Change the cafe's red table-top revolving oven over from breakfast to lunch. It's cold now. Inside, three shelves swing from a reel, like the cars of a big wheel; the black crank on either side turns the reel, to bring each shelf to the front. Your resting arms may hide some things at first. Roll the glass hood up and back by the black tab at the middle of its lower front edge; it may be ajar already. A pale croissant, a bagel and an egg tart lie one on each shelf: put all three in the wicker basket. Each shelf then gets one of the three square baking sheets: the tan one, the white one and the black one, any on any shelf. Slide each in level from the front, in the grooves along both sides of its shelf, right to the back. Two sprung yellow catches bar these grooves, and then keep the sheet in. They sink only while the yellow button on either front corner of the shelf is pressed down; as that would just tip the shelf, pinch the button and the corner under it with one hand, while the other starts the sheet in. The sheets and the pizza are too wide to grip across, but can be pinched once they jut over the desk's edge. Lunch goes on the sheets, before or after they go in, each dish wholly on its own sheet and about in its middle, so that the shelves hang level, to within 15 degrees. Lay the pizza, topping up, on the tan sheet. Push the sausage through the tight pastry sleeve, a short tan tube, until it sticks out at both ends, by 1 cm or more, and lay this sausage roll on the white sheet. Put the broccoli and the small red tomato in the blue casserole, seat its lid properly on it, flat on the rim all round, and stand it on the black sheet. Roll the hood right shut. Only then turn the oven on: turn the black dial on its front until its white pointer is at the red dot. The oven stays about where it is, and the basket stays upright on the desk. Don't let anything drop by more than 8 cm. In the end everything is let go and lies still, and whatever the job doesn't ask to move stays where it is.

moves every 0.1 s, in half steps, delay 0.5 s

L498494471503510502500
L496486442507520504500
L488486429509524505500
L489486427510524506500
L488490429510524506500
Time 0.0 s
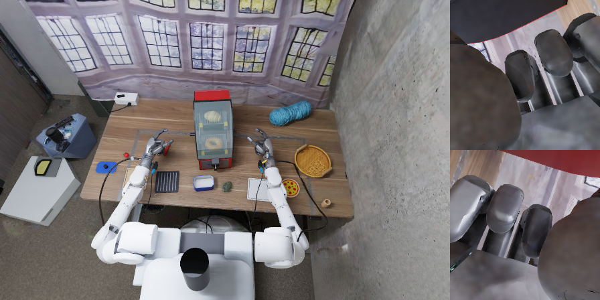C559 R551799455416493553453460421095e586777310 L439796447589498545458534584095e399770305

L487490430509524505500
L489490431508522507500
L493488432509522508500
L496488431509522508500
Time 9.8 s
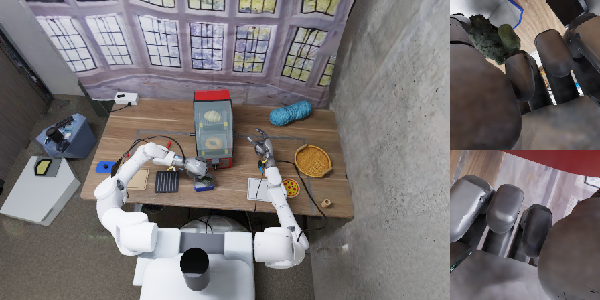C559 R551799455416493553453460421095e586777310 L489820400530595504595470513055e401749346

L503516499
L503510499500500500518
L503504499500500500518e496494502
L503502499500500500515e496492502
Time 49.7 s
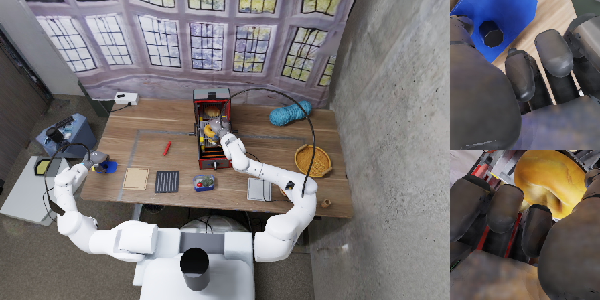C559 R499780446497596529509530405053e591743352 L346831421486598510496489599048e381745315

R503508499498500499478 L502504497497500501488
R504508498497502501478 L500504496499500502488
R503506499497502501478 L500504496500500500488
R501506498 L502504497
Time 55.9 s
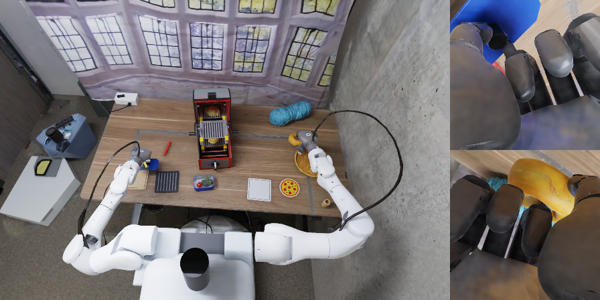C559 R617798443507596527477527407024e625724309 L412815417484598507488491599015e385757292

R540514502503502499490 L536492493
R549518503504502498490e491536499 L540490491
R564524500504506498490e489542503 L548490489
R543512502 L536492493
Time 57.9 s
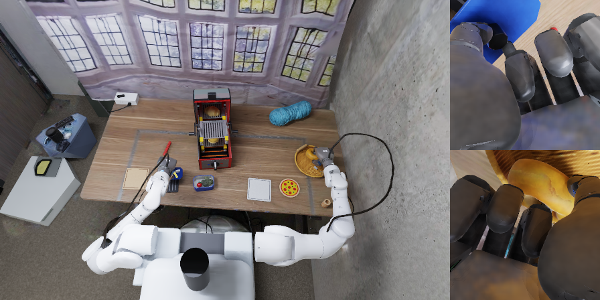C559 R644827438509596526470527409023e617745314 L445814405483598507484490598015e396769293

R496498507503500499520 L504492505
R494496506503500499520 L501492505
R494496506503498499514 L500492504
R493492508 L500494504
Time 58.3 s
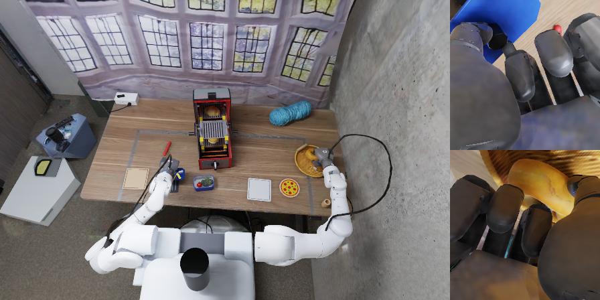C559 R644829439509596527470528409023e616746315 L448814403484598507484490598015e398770293

R497490510 L500496504
R498490508 L498496503
R499492506
R498496503
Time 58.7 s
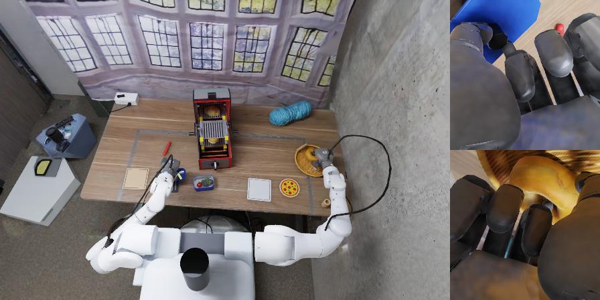C559 R644830439509596527470528409036e616747315 L448813403484598507484490598015e399771293

hold
hold
hold
hold
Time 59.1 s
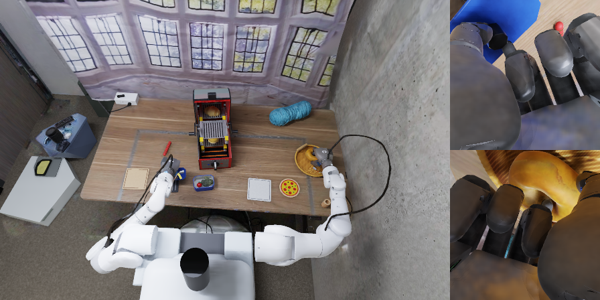C559 R644829440509596528470529409036e616747315 L448813404484598508484490598015e398771293

R500470500
R500440500
R504422500
R504448498
R490454490497502510500
R476450482493504519500
R478444485494504518500
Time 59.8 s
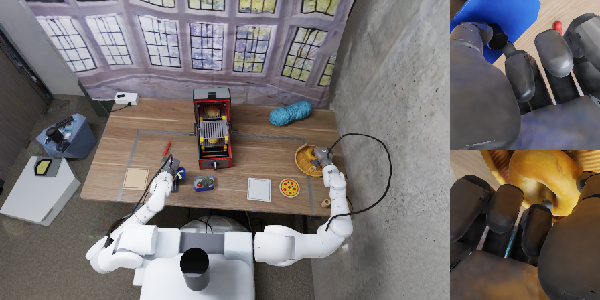C559 R643823440508596528471529409036e617744313 L448813404484598508484490598015e398771293

R468458479492506526500e507488472
R457472471489508535500e504500470
R450476471491510539500
R452476472490510538500
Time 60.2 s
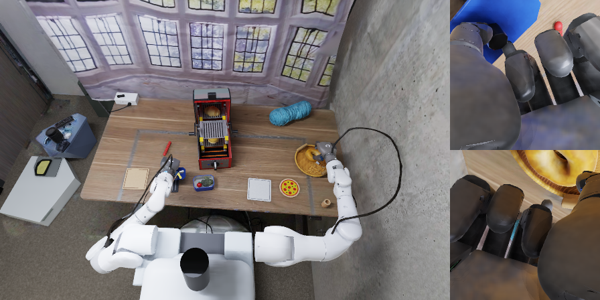C559 R641811439502596527467526409037e621738309 L448813404484598508484490598015e398771293

R451480469488512537500
R453480470486512536500e496520470
R449482468484512535500e493534468
R451476474488516537500
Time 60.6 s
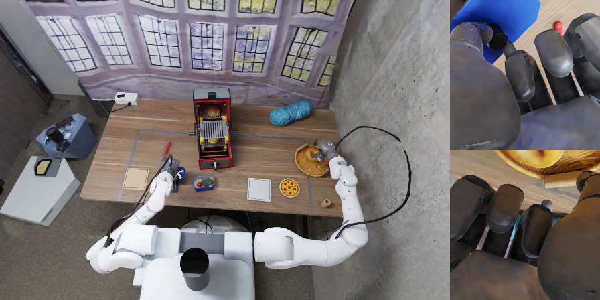C559 R633804435482596522458512410037e623735303 L448813404484598508484490598015e398771293

R451474474486516536500
R448482470484516535500
R446488469484516535500e491528476
R446490469484516535500e490532478
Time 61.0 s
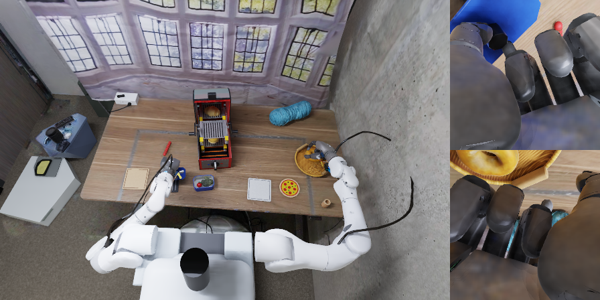C559 R622800429459590514450491414037e623735299 L448813404484598508484490598015e398771293

R446492473484518535500
R446492473484518532500
R444498470482518531500
R445502468482518531500
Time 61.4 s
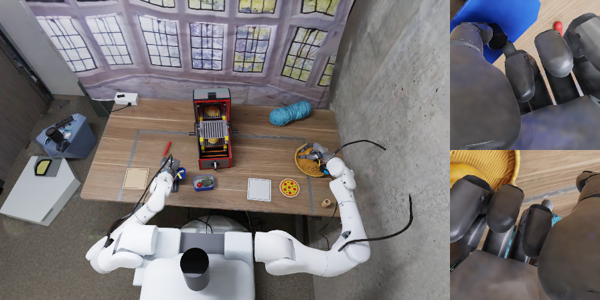C559 R612795424439579512445469422037e622738294 L448813404484598508484490598015e398771293

R445504471482518531505 L521502496
R445508471482520531505 L543504493503500499490
R445510471482520531505 L562508489504500498490
R443510471480520530500 L562512485
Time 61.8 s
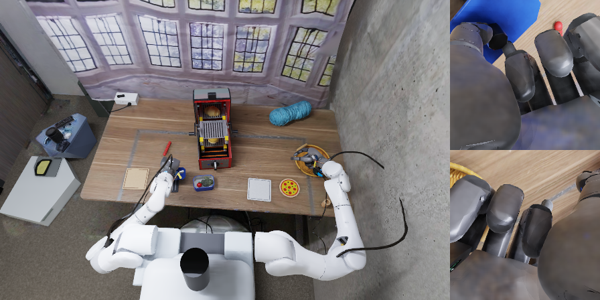C559 R601794418424564513445448435037e620744290 L448813404484598508484490598015e399771293

R443512474481522528500 L562512485501502498490
R442514473481522528500 L560510488504502498490
R440518472481522528506 L561512487504500498490
R442520473481522528506 L561512487
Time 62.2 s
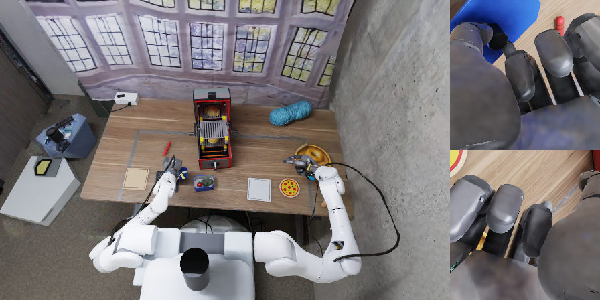C559 R591796412414548517451429450042e617750288 L454812404483598511483486598015e403774294

R442520473480524527505e442560504 L562512485501500498490
R441520475479526525500e465534493 L560510488
R439518474479526525500 L562512485503502499490
R440526468477526524500 L559510486
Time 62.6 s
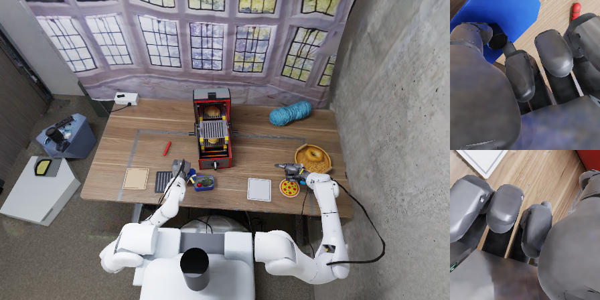C559 R580800407410534526459414470045e610760287 L464813402484598514483483597015e411778294

R439536462476526525506 L549516487501500498490
R443536467480524523506e486506457 L537518491e536510486
R458530476484516516500e512484459 L525516493
R477538480490506506500 L518514492
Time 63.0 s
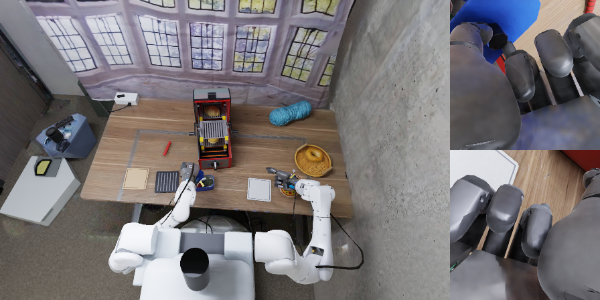C559 R569804402411523539470405489049e601769286 L475814400484597517482481596015e419782293

R486538488 L513512494502502501490
R491534492496502502500e519482483 L513510494
R494528494e532472484 L511510493
R497528489 L510508494
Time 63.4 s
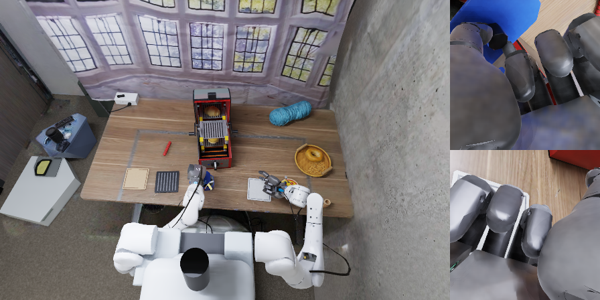C559 R559809397416517551483402505054e596773281 L482816399485597518482480596015e426784292

R496526491497500501500 L509506496
R497522494 L507506495
R496520495496502502500e513486494 L508506498e515502490
R497520494e516486496 L508506498e515502490
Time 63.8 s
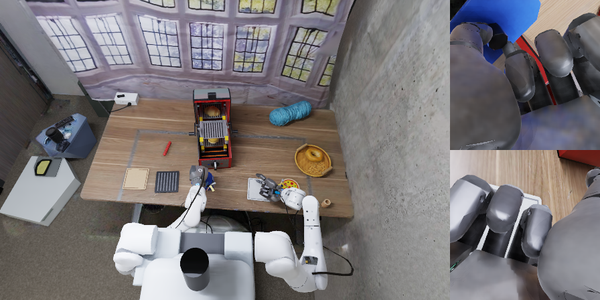C559 R558814397416517552485401507054e598771278 L484817399484597519482479596015e427784291

R498518492 L505508496
R497514494 L502506497
R498506496 L502504497
R499504497 L502502497
